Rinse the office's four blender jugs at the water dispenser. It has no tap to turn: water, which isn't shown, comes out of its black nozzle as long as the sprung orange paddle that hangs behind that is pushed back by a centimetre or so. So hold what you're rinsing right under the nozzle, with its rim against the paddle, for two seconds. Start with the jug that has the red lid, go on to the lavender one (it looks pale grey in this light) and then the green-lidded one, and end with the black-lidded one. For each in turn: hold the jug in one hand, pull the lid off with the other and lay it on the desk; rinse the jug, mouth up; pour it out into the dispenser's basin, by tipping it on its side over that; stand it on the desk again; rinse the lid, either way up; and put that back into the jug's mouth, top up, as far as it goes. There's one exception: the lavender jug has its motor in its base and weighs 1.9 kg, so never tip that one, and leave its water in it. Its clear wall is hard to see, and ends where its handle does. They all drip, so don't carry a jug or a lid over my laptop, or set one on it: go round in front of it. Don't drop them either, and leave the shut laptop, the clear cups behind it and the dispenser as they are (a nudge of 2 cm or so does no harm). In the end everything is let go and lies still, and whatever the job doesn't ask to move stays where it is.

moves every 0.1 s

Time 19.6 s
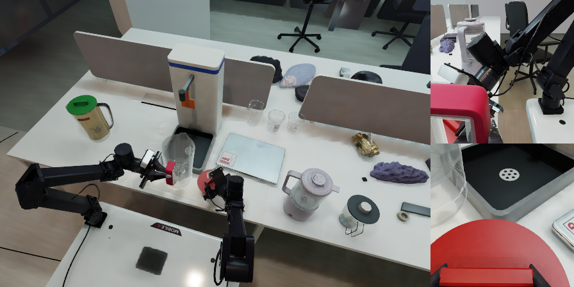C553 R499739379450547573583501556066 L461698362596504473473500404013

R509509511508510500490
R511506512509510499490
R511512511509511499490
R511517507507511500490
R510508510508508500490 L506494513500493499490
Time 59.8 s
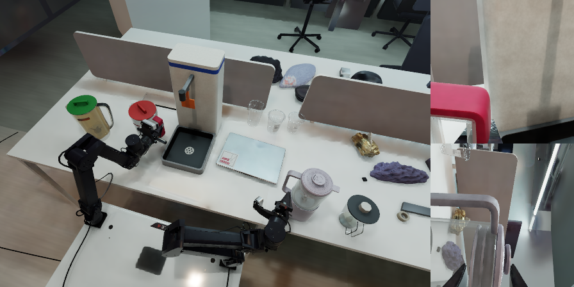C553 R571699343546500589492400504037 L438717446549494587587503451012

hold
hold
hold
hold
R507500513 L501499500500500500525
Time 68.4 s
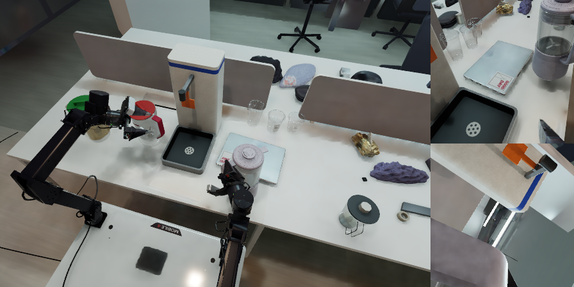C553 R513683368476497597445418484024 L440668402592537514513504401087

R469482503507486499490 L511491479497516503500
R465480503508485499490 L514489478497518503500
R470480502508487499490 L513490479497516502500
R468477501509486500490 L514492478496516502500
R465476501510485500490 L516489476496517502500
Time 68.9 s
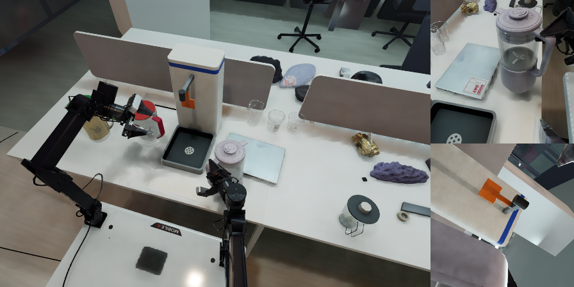C553 R498683369455499589450417474024 L447663395591542492491502400087

R469476501510487501490 L515491478496516501500
R466476499510486501490 L506496485497510501500
R463477500509485502490 L501499491498505500500
R467478500509487502490 L499500494498502499500
R466478499509486502490 L500499496
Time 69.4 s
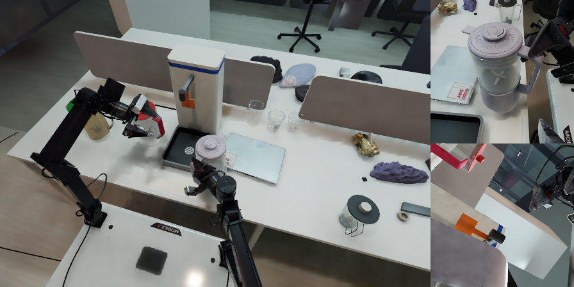C553 R482682370437498578457417463024 L450662391588543482481499402087

R464478500509486503490 L500498496
R469478500509488503490 L500497496
R467476498510487503490 L500498497
R468476498509487503490 L500499498
R469477499510488504490
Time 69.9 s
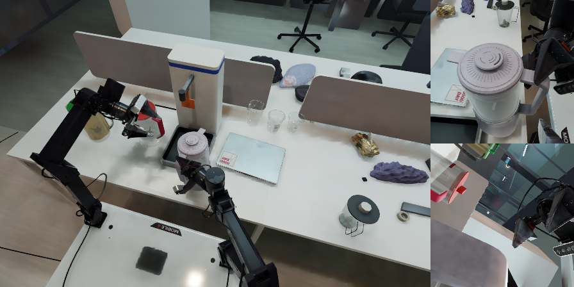C553 R467681371424499565464417457024 L450661390589542481480498402087

R480478497510491504490
R484479497509493504490
R486479498508494504490
R485480500509494504490
R487480498509494504490
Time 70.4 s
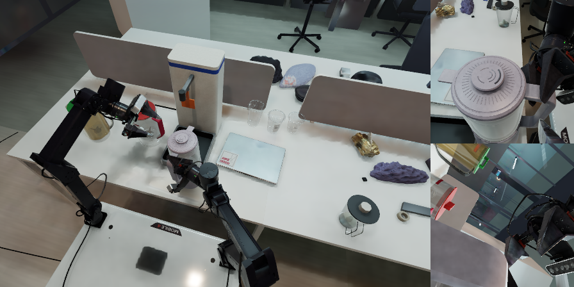C553 R460681371418498557469417453024 L450661390589542481480498402087

R488479496509494504490
R490478495509495504490
R490479496509495504490
R490480497509495504490
R490480497509495504490
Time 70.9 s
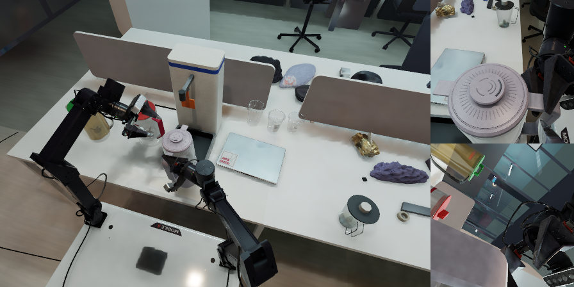C553 R456681372415499553471417452024 L450661390589542481480498402087

R494480496509496505490
R497480495509497505490
R498480495508497505490
R499481496508498505490
R499482496508498504490
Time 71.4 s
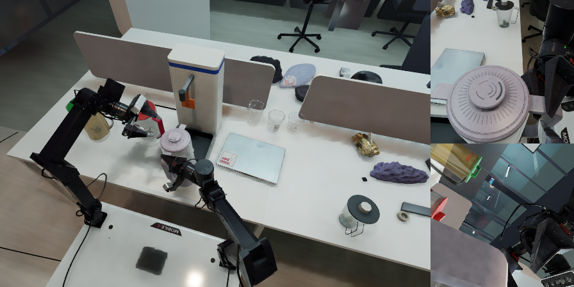C553 R455680372415498552472418451024 L450661390589542481480498402087

R499482496508498504490
R499482496508498504490
R499481497507499504490
R500481498507500504490
R501482499507500505490
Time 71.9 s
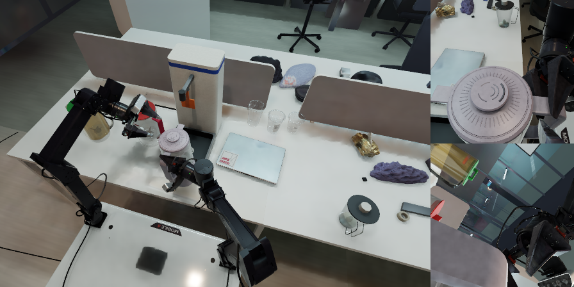C553 R454679371413497550474418450024 L450661390589542481480498402087

R502484499507501504490
R502485499507501504490
R502485499507501504490
R502485499507500504490 L511510499499498499500
R502485499507500504490 L522520497498496497500
R502485498507500504490 L519514500499496497500
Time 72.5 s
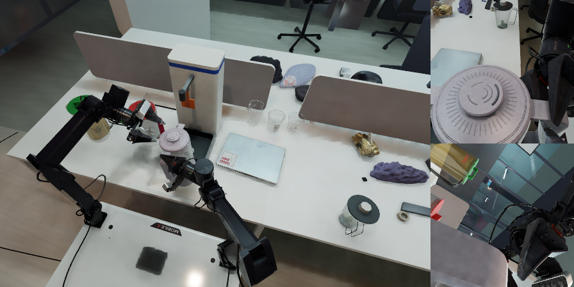C553 R454679371414497550473418450024 L454666388590540480480496402087

R501485498507500504490 L520511504500495497500
R501485498507500504490 L524514502500494498500
R501485498507500504490 L525514502500495499500
R501485498507500504490 L522507504501496499500
R501485498507500504490 L514503504
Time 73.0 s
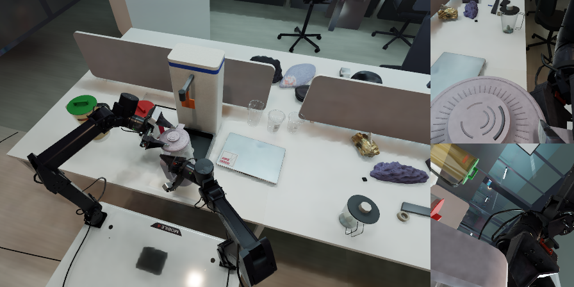C553 R454679371414497550473418450024 L463671387591537484484496401087

R501485498507500504490 L510504503
R501484498507500504490 L505503504
R501484499507500504490 L503502504
R502484499507500504490 L502502504
R502484499507500504490 L502502504
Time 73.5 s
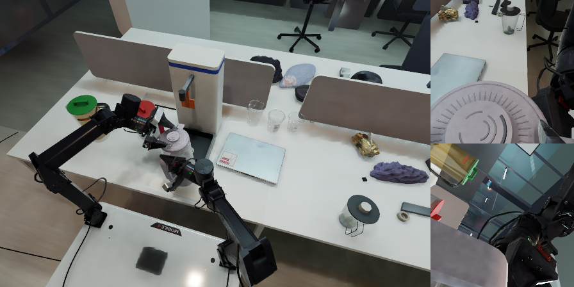C553 R454679371413497550474418449024 L465672387592537484484496401087

R501484499507500504490 L501502504500499501460
R501484499507501504490 L501502504500499501460
R502484499507501504490 L501501502500499500460
R502484499507501504490 L500499501501499500460
R502484499507501504490 L500499502501499500460
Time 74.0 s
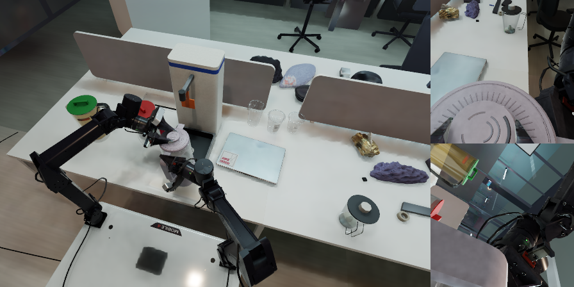C553 R454679371413497550474418450024 L465672388591537484485496401049

R502484499507500504490 L499500501501499500460
R502484499507500504490 L499500501501499500460
R501484499507500504490 L499489501
R501484499507500504490 L499479500
R501484499507500504490 L498471498
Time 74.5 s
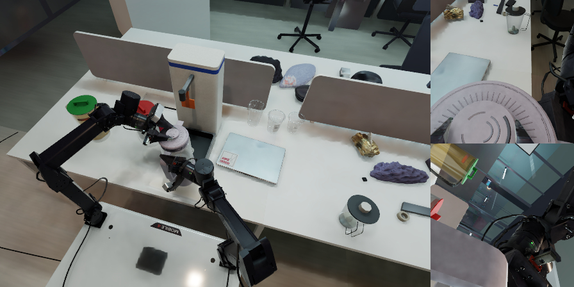C553 R454679371414496550474418449024 L465667389592538487487497401049

R501485499507500504490 L498472497
R501486499506500504490 L489476496
R501486499506500504490 L479479495499500500490
R501486499506500504490 L469484493499499500490
R501486499506500504490 L464487491499499499490
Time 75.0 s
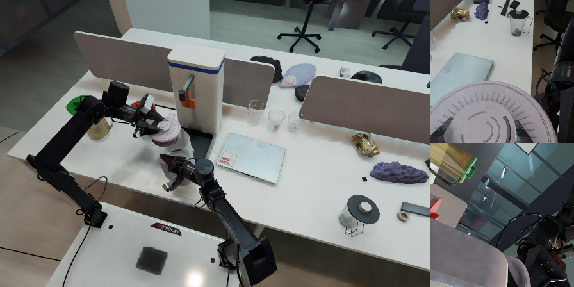C553 R454679371413496550474418448024 L457658389591539491492496400049

R501486499506501504490 L462488490500500499490
R501487499506501504490 L462493490500500499490
R501487499506501503490 L462499489500500499490
R502486499506501503490 L463500489499500499490
R502486499506501503490 L468510490
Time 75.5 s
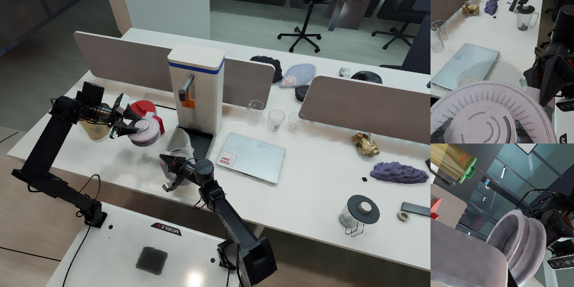C553 R454679371414496550474418448024 L438657388591541497498497400049

R502486499506500503490 L473521491499502499490
R501486499506500503490 L477524492500502498490
R501486499506500503490 L485527493501502498490
R501486498506500503490 L493530494501503497490
R501486498505500503490 L497532497501504497490
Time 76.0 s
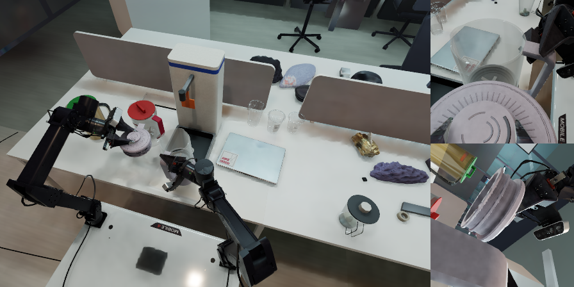C553 R454679371414496550474418448024 L429673386590544498500496400049

R501487499505500503490 L499517498502503496490
R501487499505500503490 L502517498501504495490
R501487499505500503490 L504522498501504495490
R501487499505500503490 L504532500500504496490
R501487499505500503490 L503518500501503496490
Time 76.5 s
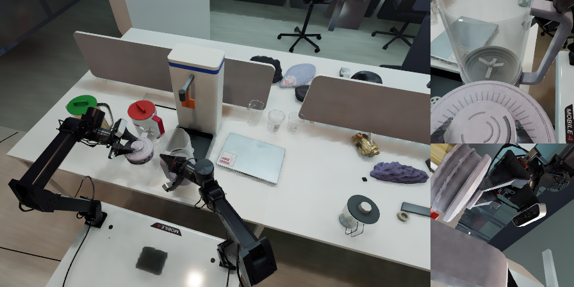C553 R454679371414496550474418448024 L428687387590544496498496400049

R501487499505500503490 L503517499502503496490
R501488499505500503490 L504523499502504496490
R501488498505500503490 L504532500500504497490
R501488499505500503490 L504518500501503497490
R501488499505500503490 L504519500501503496490
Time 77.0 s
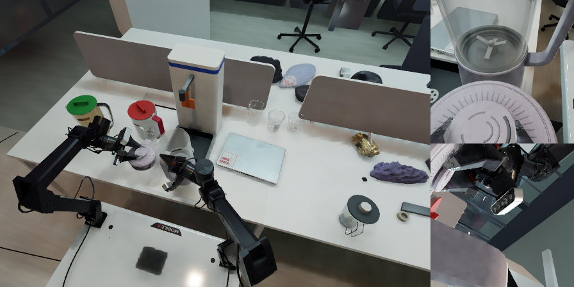C553 R454679371414495550474418448024 L429700388590544496497498400049

R501488499505500503490 L503526501501503497490
R501488499505500503490 L503534500500504497490
R501489499505500503490 L503519500500503497490
R501489499505501503490 L503519499501503496490
R501489499505501503490 L503525499501503496490
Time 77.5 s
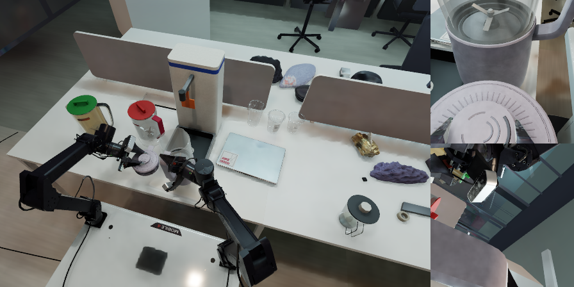C553 R454678371414495550474418448024 L429714389589544494495498400049

R501489499505501503490 L503534498500504497490
R501489499505500503490 L503519498500503497490
R501489499505500503490 L503518498501503496490
R501489499505500503490 L502525498501503496490
R501489499505500503490 L502534497500503497490
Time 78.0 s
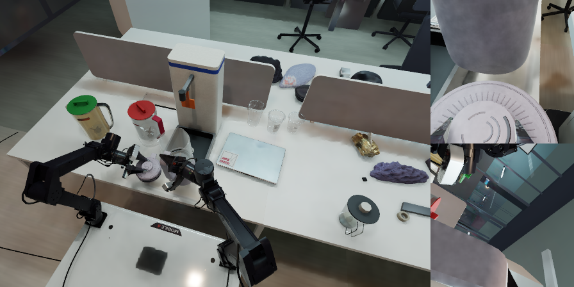C553 R454678371414495550474418448024 L429729389589545493493498400049

R501489499505500503490 L502520497500503496490
R501488499505500503490 L503519498501502496490
R501488499505500503490 L503526497501502496490
R501488499505500503490 L502527496499502497490
R499487514505507504490 L502520497500502497490
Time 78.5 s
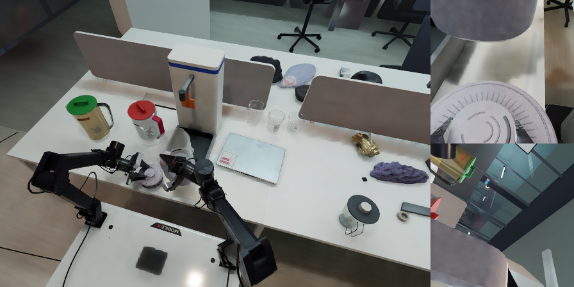C553 R454679371414496550474418449024 L429743388589546492492498400049

R497486529505513504490 L502515498500502496490
R497484534505515505490 L502512498500502496490
R500480537506518505490 L503507497500502496490
R500477538507519506490 L503503497500502496490
R499476533508515506490 L501504496
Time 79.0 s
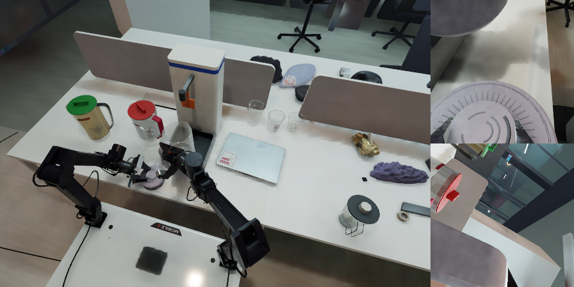C553 R451680387428498569463417459024 L429747389590543492491500400049

R498478532508515505490 L500504496
R497480534506516504490 L500504496
R497483531506515504490 L499504496
R499485532505515504490 L499503497498500501539
R499486535504516503490 L499503497498500501539
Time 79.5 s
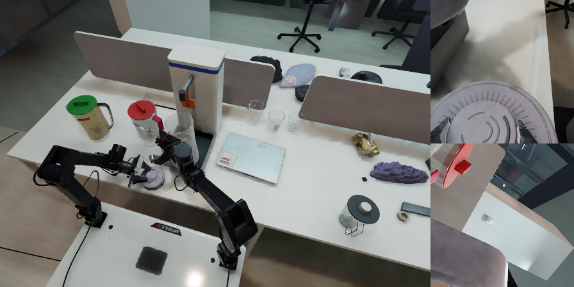C553 R449680404445498584454417468024 L429748389590543492491501400064

R499485531504515503490 L499502496498500501533
R500486531505515503490 L500500496498501500514
R500487531504514502490 L500499497
R500489526504512502490 L500499498
R503489521504508501490
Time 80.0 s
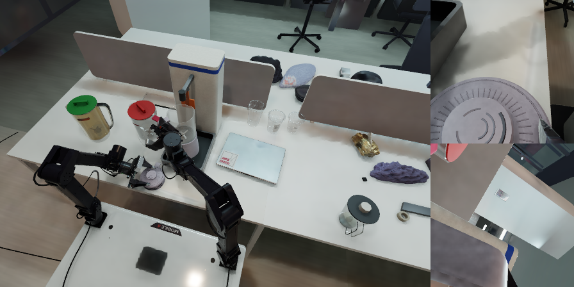C553 R448680419464497593449417477024 L429748388590544491490499400087

R505490518503505501490
R505490516503503500490
R504491510503502500490
R502492507
R501494506
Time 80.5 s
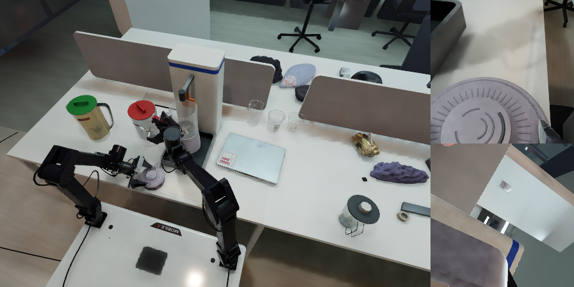C553 R449679426469495595448417479024 L429748388590544491490499400087

R502493507
R502493506
R502493506
R502493506
R501493504
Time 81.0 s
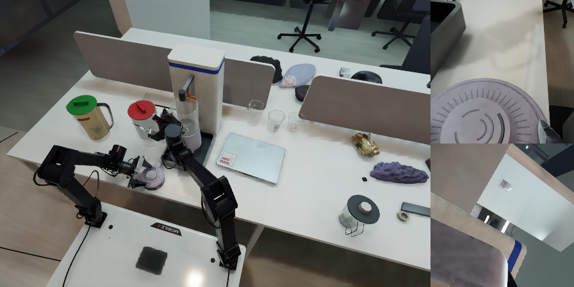C553 R450678429469495595448417479024 L429748388590543490490499401087

R499494501502498500490
R499495499
R499495498
R500494498
R500494498
R499494498
R499494498
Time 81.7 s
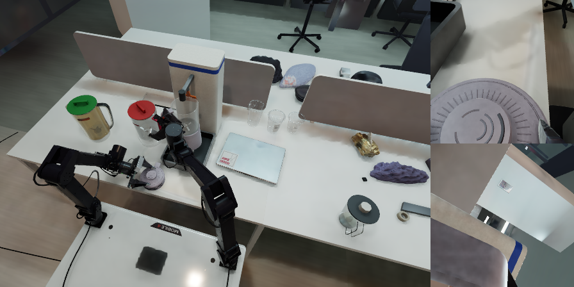C553 R450678430468495595448417478024 L429748388590543490490499401087

R500495498
R500495499
R500495499
R500495499 L491488501
R500495499 L482476502
R500495499 L479474499
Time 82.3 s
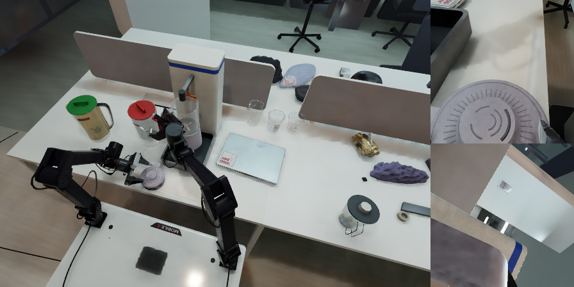C553 R450678430468495595448418478024 L425742389590543492491500400087

R500495499 L478476496499500500500
R500495499 L477475497499499500500
R500496499 L481478499
R500496499 L483482504500494500460
R500495499 L483484511502488500460
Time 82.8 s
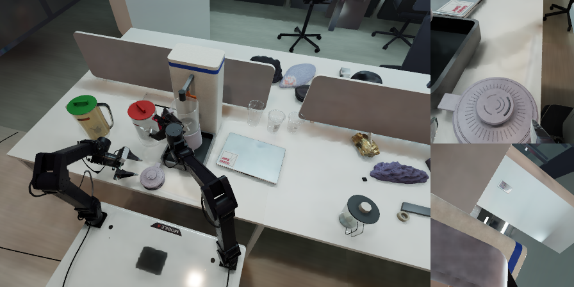C553 R450679430468495595448418478024 L416732391590543498496502400065

R500496499 L482484518503482500462
R500496499 L482487522502480500481
R500496499 L482488524502478500492
R500496499 L481489525502478500500
R500496499 L480490526502477500500
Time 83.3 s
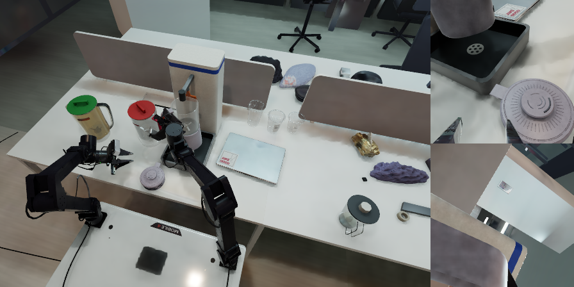C553 R450679430468495595448418478024 L408725401587541528527509404036

R500496499 L479490527502477500500
R500496499 L479489527502477500500
R500496499 L478489527503476499500
R500496499 L477489527503476499500
R500496499 L477487527504476498500
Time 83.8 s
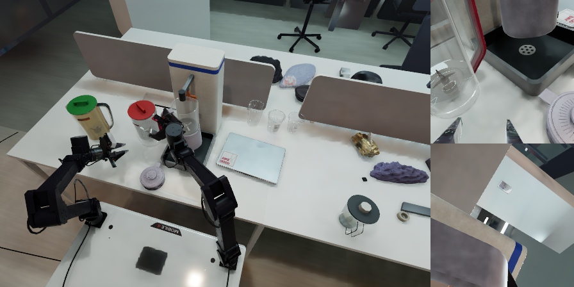C553 R450679430468496595448418478024 L400720412573538557557512419036

R496497486 L477487527504475498500
R493499472 L476487526505475498500
R496496460500501502490 L475486526505475498500
R504490454500503504490 L476486525506476497500
R522480455501508505490 L479487523506478497500
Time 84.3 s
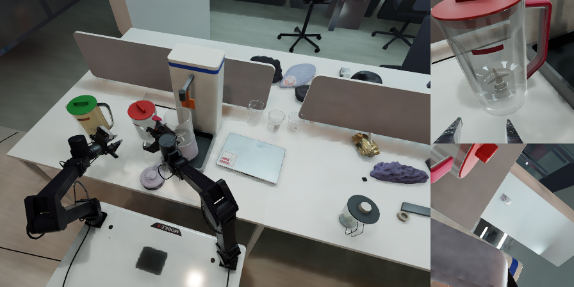C553 R442687418463502593444420479024 L391715422550532581581514444036

R540468457503512506490 L480488520506479498500
R549458461506515507490 L482489517505482498500
R553456461506516507490 L482490516505482498500
R552467463504517505490 L482489516505482498500
R539490471501514502490 L482489516506483498500
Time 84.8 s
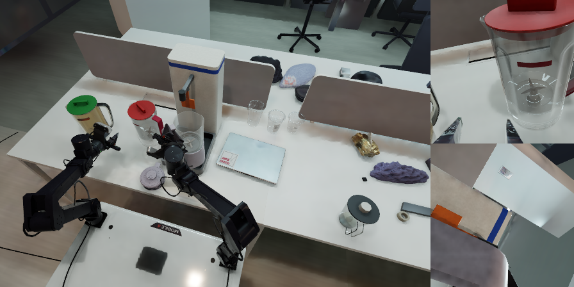C553 R459668399479489597449417480025 L385712429530526592593515466036

R527519480495511497490 L481489515506483498500
R520538484490508495490 L481487515507482498500
R518539484490506494490 L481487514506483498500
R524531486492508496490 L481487513507483497500
R528526488494509497490 L481485513507482497500
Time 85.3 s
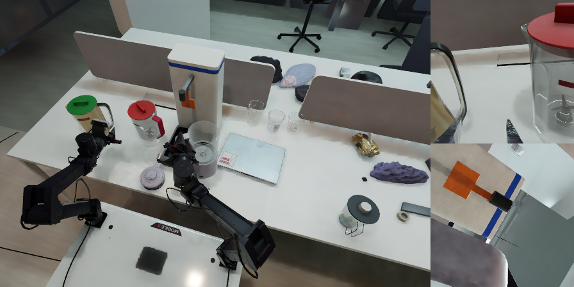C553 R474669388493489599447416487025 L379710434510521597598514487036

R527527490493508496490 L481485513507482498500
R527532494492508494490 L480485513507482498500
R528535497491508493490 L480485512508482498500
R527537498491507492490 L480484511508482498500
R527538500490507492490 L486486507506488498500
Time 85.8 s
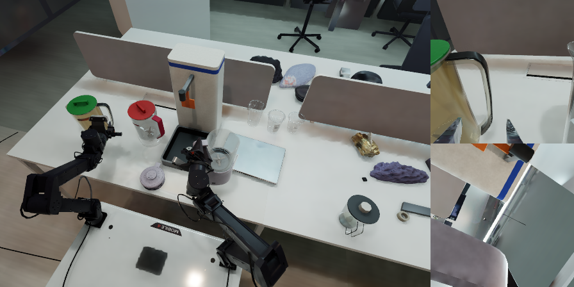C553 R492668381508487599448415493025 L372707440488514598599514510036

R527538502490506492490 L491490502505493498500
R526537503490506492490 L495493500504496499500
R510536507490502492490 L495494500503497499500
R508536508489500493490 L495495500502497499500
R512535507490499495490 L496496500502497499500
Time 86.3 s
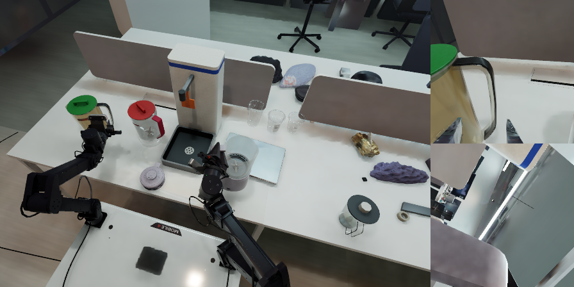C553 R508670378521486597446416500025 L371705440486512598598512513036

R519535506490501495490 L496496500502497500500
R510536509489501494490 L497497500
R512536509488502495490
R517534508489501496490
R524532506491501497490
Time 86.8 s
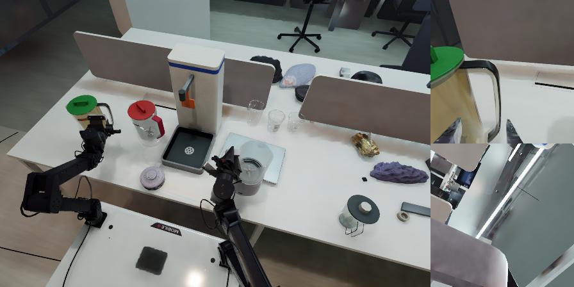C553 R522671374529486595445417504025 L370704440484511598598512515036

R514531508490501497490
R515531508490502498490
R520528507492502500490
R528523505494503500490
R520522507493502500490
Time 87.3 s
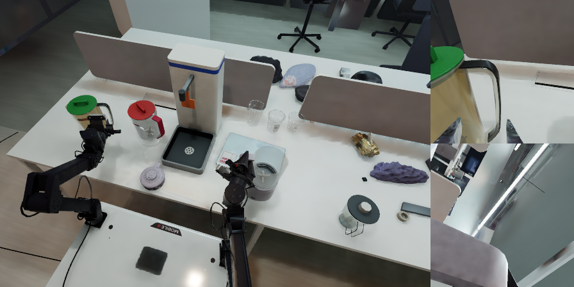C553 R535673370536486592443418510025 L370704440484511598598512515036

R522521507493503500490
R526520506495503501490
R533516504497503501490
R524515505497503502490
R527512505497505502490
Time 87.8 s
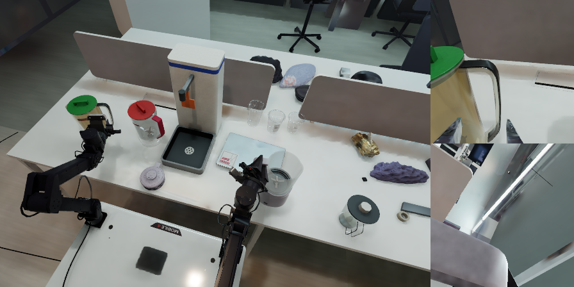C553 R547675368542487590443420515025 L370705440484511598598512515036

R533511504498505501490
R541509502499506501490
R548505501501510500490
R549501501502510500490
R548498502504509499490
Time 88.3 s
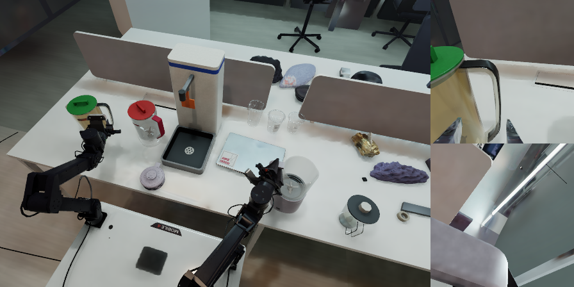C553 R564679367550492586445420524025 L370705440484511598598512515036

R532495502504506499490
R532492505505506499490
R538491508505506499490
R546490510506508498490
R536489504506509497490
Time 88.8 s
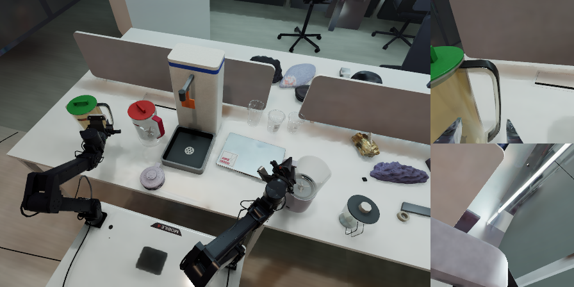C553 R576682370553493585447419527025 L370705440484511598598512515036

R535488507507509497490
R538489514506509498490
R543491520506508498490
R532491512506508497490
R529491514507508497490
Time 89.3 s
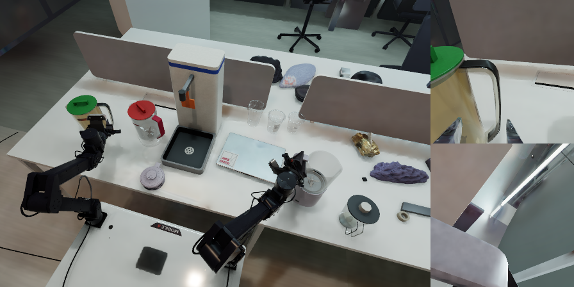C553 R588682378557492582448419528025 L370705440484511598598512515036

R530492521506508498490
R534494528506507498490
R524493518506506498490
R522494518506506497490
R526495522506507498490
